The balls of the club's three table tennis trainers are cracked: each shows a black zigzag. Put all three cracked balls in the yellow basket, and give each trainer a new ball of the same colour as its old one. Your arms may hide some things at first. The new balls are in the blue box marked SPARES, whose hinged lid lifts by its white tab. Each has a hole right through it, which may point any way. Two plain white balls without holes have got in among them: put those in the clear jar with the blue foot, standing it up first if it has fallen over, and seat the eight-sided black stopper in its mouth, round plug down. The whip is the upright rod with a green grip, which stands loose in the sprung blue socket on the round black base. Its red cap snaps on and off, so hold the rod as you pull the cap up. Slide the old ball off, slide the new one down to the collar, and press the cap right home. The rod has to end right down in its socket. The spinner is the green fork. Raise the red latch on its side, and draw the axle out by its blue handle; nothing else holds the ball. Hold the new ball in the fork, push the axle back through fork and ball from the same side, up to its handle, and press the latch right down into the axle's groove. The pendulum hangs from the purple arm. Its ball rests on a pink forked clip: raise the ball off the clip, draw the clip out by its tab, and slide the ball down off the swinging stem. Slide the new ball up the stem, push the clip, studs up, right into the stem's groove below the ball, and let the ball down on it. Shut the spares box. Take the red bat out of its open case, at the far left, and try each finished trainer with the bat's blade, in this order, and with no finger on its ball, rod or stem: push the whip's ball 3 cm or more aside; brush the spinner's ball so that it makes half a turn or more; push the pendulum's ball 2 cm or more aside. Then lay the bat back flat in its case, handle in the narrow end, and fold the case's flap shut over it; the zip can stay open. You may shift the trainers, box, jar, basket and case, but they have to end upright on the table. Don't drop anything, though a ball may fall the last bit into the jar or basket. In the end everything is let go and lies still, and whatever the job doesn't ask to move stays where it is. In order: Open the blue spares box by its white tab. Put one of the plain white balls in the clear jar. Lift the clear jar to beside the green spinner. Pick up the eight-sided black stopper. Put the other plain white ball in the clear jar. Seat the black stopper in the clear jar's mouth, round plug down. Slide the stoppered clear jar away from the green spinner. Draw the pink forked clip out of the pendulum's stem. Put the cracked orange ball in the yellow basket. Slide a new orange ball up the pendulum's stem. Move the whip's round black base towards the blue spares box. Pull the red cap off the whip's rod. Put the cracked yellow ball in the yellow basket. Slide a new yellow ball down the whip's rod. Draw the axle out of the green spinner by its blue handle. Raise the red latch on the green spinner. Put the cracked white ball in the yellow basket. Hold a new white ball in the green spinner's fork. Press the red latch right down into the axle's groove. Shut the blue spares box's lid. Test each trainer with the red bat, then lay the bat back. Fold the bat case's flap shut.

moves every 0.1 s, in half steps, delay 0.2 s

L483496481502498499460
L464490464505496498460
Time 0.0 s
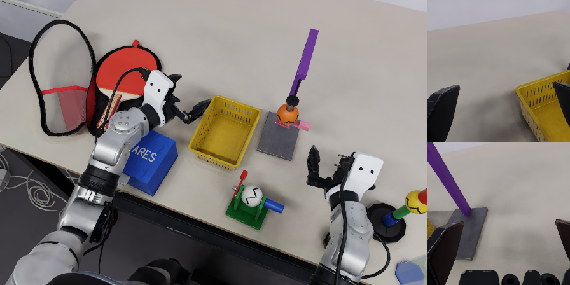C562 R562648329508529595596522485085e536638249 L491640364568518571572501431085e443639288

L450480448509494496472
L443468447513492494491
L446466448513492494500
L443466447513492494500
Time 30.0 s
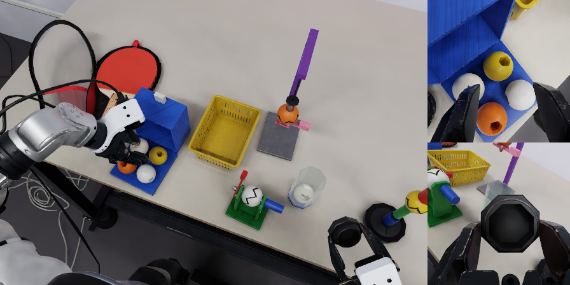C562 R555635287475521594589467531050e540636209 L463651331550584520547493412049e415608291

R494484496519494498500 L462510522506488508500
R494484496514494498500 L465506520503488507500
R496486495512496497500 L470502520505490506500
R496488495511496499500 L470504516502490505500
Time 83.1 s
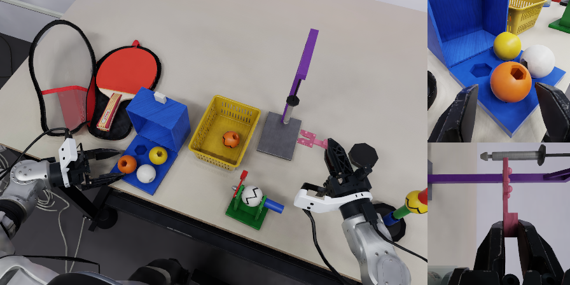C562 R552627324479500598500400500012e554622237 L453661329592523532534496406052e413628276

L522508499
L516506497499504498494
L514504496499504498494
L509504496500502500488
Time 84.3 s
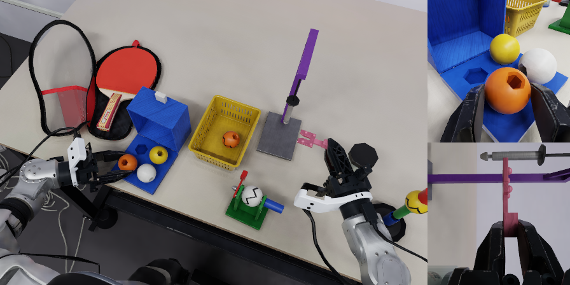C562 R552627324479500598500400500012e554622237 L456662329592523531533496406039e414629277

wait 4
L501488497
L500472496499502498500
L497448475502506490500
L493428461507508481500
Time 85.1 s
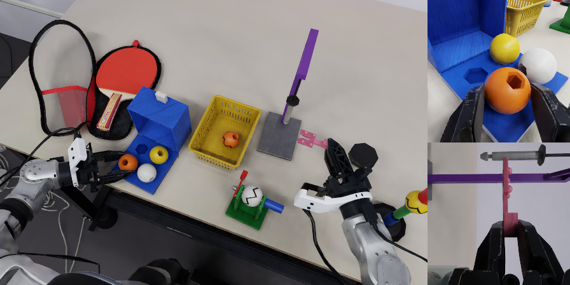C562 R552627324479500598500400500012e554622237 L456661329592524530532495405039e412627276

L514416454512508477500
L538416454511508475500
L565432468506504484500
L577448487502498490500
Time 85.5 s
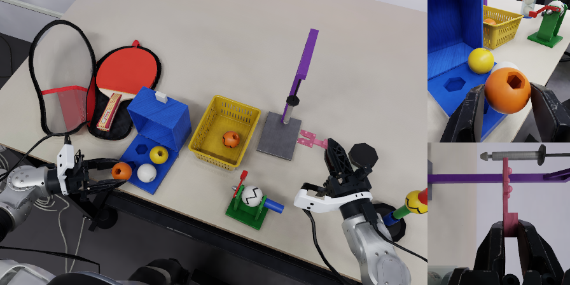C562 R552627324479500598500400500012e554622237 L458652319595516525526492404039e407622272

L584462497497496499500
L557480496
L557482496495498502500
L564482500495496502500
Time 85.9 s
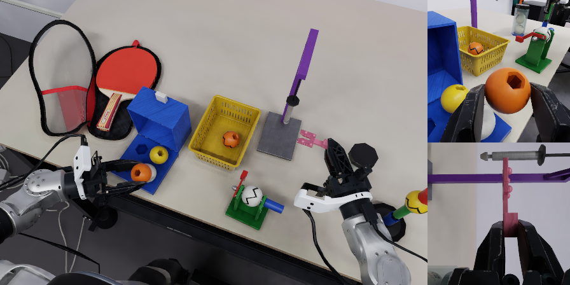C562 R552627324479500598500400500012e554622237 L470646317596514526527490404039e406619272

L581478498493496503500
L556486497495498502500
L555494506494496505500
L563496518492492506500
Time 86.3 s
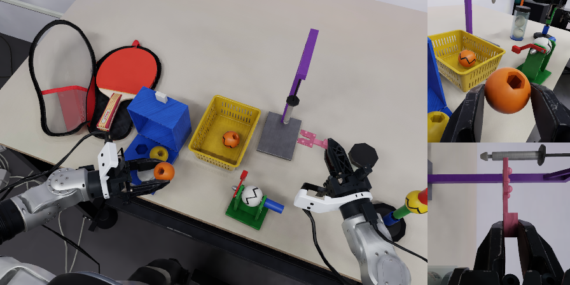C562 R552627324479500598500400500012e554622237 L482644316595517527529486405039e408619276

L579492523488492508500
L550498514490494507500
L548504518488494508500
L556502527488492508500
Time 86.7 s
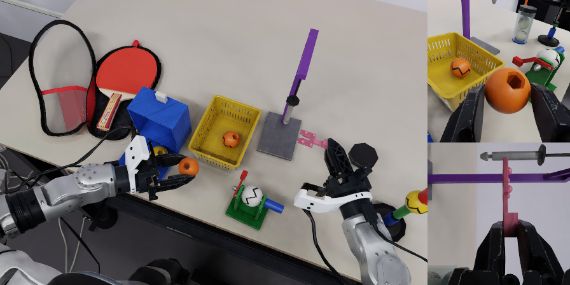C562 R552627324479500598500400500012e554622237 L493643319593523529533483407039e414623282

L574498537485490507500
L546504529488490508500
L546504529489490509500
L554500537489490509500
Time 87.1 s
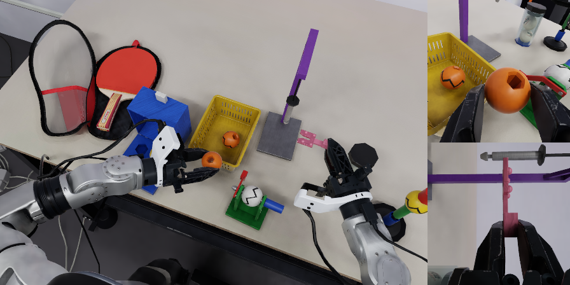C562 R552627324479500598500400500012e554622237 L504644323591529530537478410039e422626289

L574496541486490508500
L546500534490490507500
L545500532490490507500
L550494537490490507500
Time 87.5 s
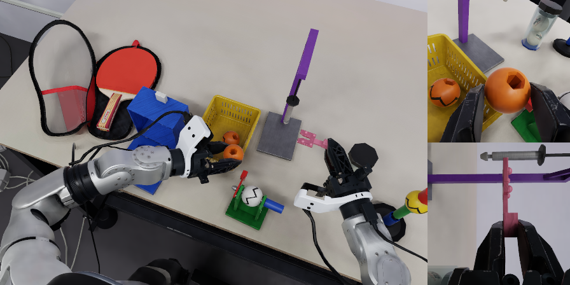C562 R552627324479500598500400500012e554622237 L514646328587537532543474413039e433627295

L560490536489492505500
L546494534491490504500e562494516
L529494524495492502500e543496507
L526486523497494499500
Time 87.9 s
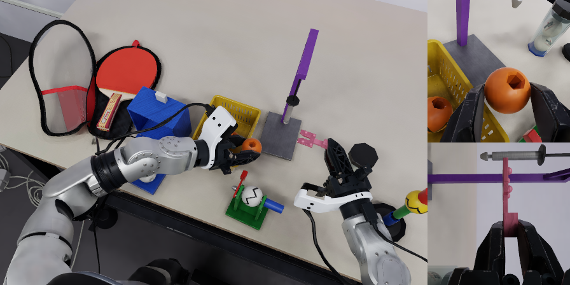C562 R552627324479500598500400500012e554622237 L523648332584544533548471417039e443627299

L523476527499494498500
L529476520
L524480518499496498500
L522480514
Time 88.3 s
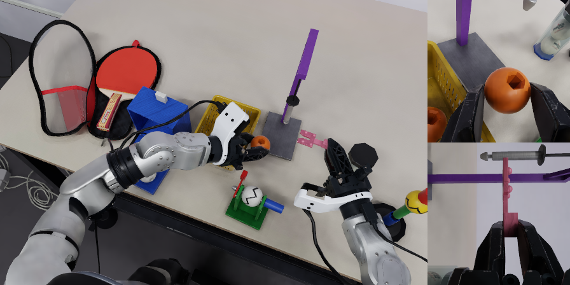C562 R552627324479500598500400500012e554622237 L526648335581547534551470419039e449626300

L522480514501498497500
L521480512501498497500
L523480512499498498500
L518478510
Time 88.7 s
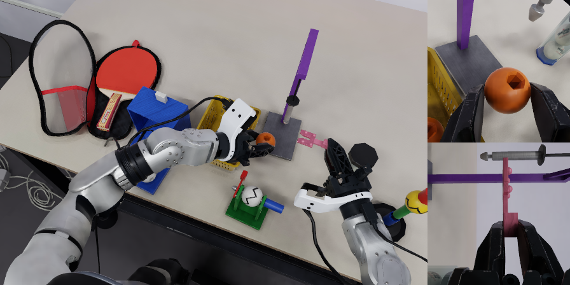C562 R552627324479500598500400500012e554622237 L529649336580549534553469421039e453625300

L512478508
L509478505504500494500
L510476502504502494500
L510476502504502494500
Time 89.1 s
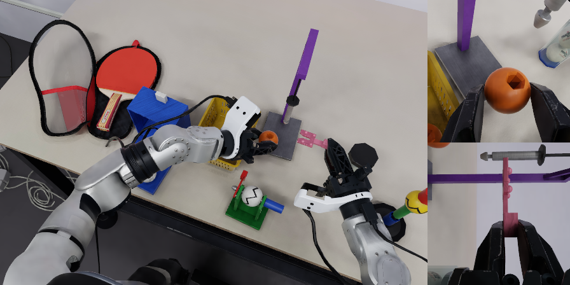C562 R552627324479500598500400500012e554622237 L530649337579550535554469422039e455624300

L509480500
L505486502
L503490501
L503492501
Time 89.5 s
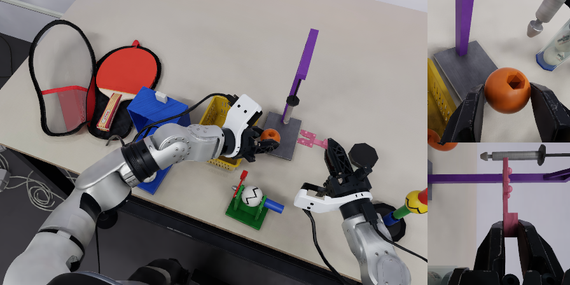C562 R552627324479500598500400500012e554622237 L531647337580549535553469421039e455624301

L503496501
hold
hold
hold
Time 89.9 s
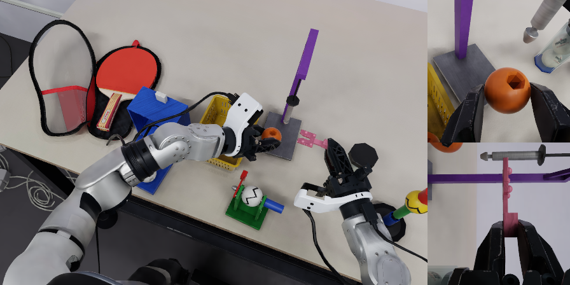C562 R552627324479500598500400500012e554622237 L531646337581548535553469421039e455623301

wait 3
L509494505503500501500
L520488511505500502500
L525490515506500504500
L521500517507498506500
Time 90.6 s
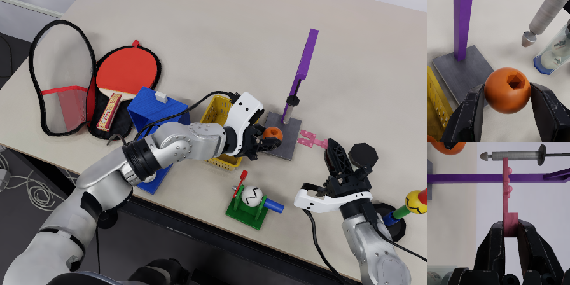C562 R552627324479500598500400500012e554622237 L533644338581547535552469420039e457622301

L509504511504498505500
L502500505
L497488503
L498480501
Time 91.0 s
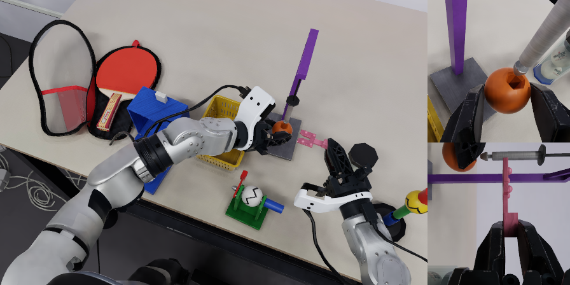C562 R552627324479500598500400500012e554622237 L536643340580547537553472420039e461620301

L498472501
L499464498
L499456498
L499452498496500502500
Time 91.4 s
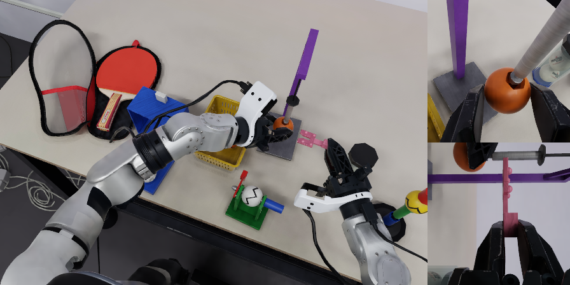C562 R552627324479500598500400500012e554622237 L536639340580547537553473420039e461617302

L499450498
L497452499494500501500
L496460502
L496466502
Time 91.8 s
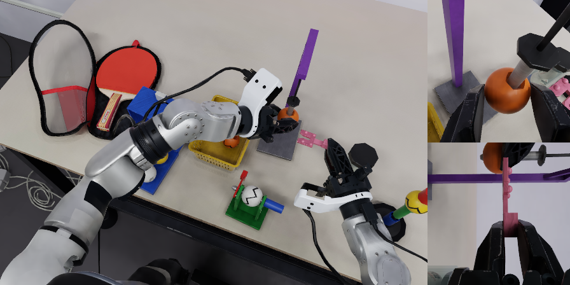C562 R552627324479500598500400500012e554622237 L537629340580547536553472420039e462613303

R499506512 L495484502
R497512523 L496492502
R497518532 L495500502
R496522530 L495500504
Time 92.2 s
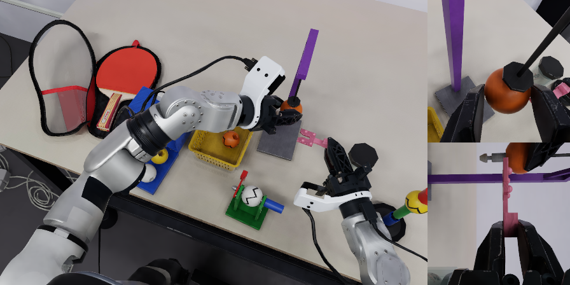C562 R552627326480499598501400499012e554622239 L537625340580548536553471420039e463610304

R496520526 L496500502
R499516518
R496512515
R493508514
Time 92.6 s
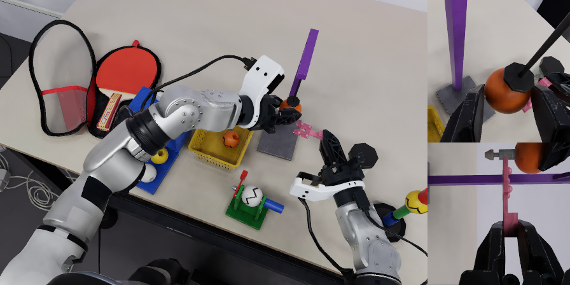C562 R551630331480500598500400500012e552623244 L536625340580548536553471421039e463609304

R490506516
R491506515
R489506514
R487506510
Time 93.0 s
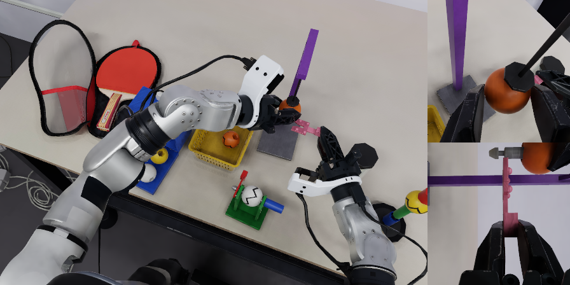C562 R550631333480500598500400500012e551623246 L536625340580548536553471421039e463609304

R490504507
R494500505
R495500502
R495500502
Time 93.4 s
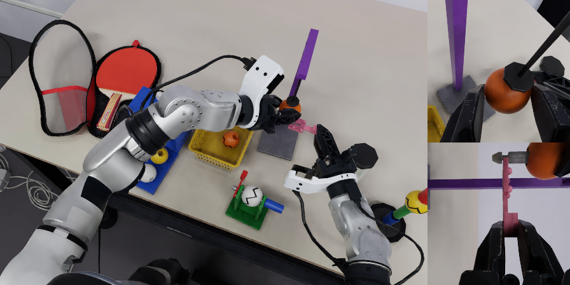C562 R549632334480500598500400500012e550624248 L536625340580548536553471421039e463609304

R495502502
R495500502
R495500502
hold
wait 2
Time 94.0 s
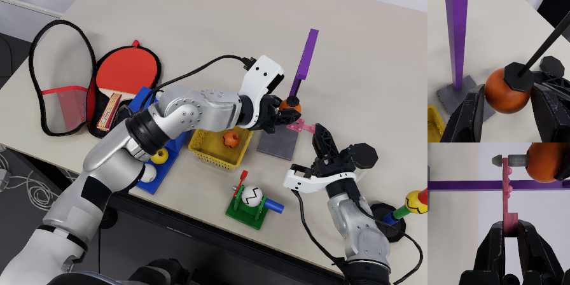C562 R549632334479500598499400500012e550623248 L536625340580548536553471421039e463609304

hold
R499500498
hold
R498500496
R502502495
R499502498
R494500501
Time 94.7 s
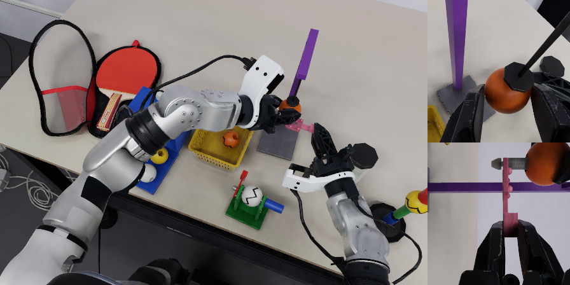C562 R548632334479500598499400500012e550624248 L536625340580548536553471421039e463609304

R491500504
R485500505
R491502504
hold
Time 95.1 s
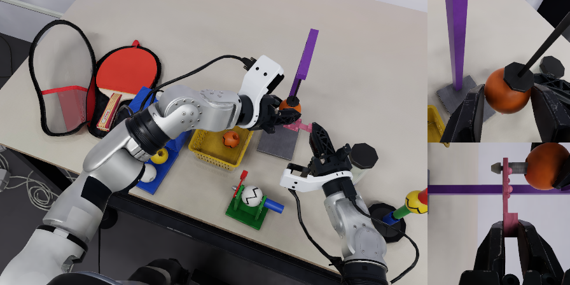C562 R547631335479501598499400500012e550624248 L536625340580548536553471421039e463609304

hold
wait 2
R496500500
R488500503
R488500503
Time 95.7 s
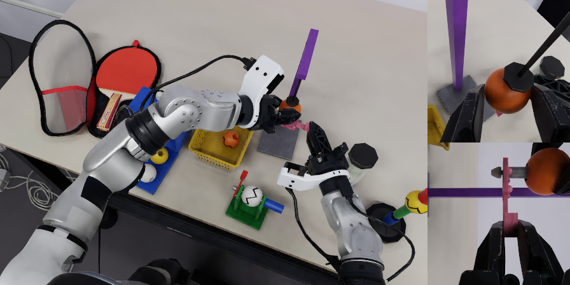C562 R546631335480500598499400500012e549624248 L536625340580548536553471421039e463609304

R487500506
R487500506
R486500504
R492498501
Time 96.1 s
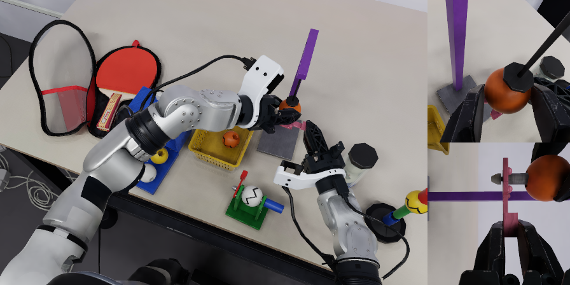C562 R544632336480500598500400500012e549625248 L536625340580548536553471421039e462609304

hold
hold
hold
L500506500
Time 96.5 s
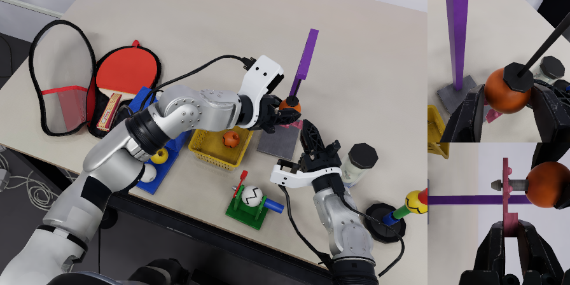C562 R543631336480500598500400500012e549625248 L536625340580548536553471421039e462610304

L500512500
L501516502
L503516501
L503510501
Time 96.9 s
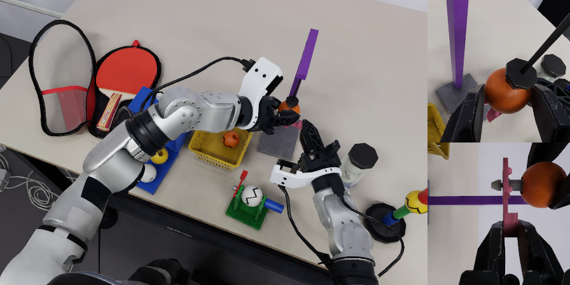C562 R543631336480500598500400500012e548625248 L536627340580548536553470421039e462610304

L502506499
L502502499
R500500500502500499517 L502502499502500499514
R500500500502500499517 L502502499502500499512
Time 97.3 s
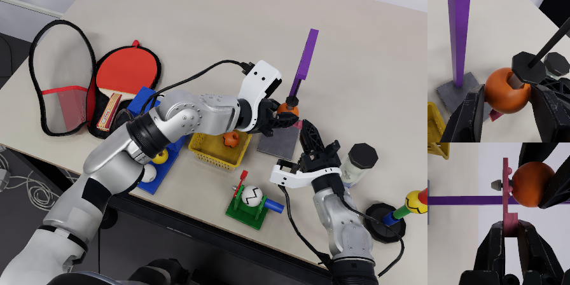C562 R543631336480500598500400500012e548625248 L536628340580548536553470421039e462611304

R500500500500500500514 L502500499500500500508
hold
R503504501
hold
